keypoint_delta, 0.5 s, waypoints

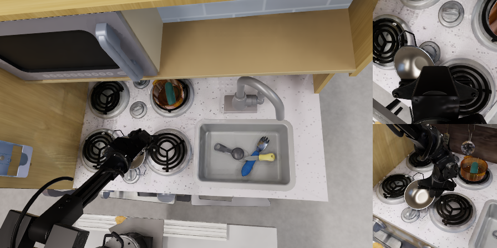R -245 657 126, -28 94 17, 87 18 46, 5. Camera 767, -18 95 26, 98 18 0

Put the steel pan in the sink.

R506467503505501503497499498
